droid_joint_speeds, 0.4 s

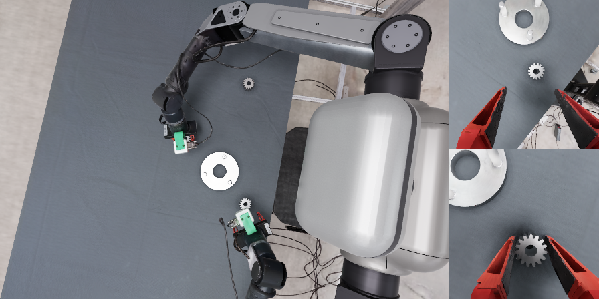R joints 18 160 -98 -2 -62 -50, 446 -52 20, -14 41 -90, 95 31 -1, 42. L joints 1 122 -19 59 82 -44, 192 182 94, 20 -32 -92, -83 -56 1, 76. Camera 291 20 925, 1 -7 -100, -99 -16 0

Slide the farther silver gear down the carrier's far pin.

[0.17, -0.04, 0.74, -0.18, -0.10, 0.75, 1.00, 0.29, 0.16, -0.24, 0.30, -0.12, 0.28, 0.23]
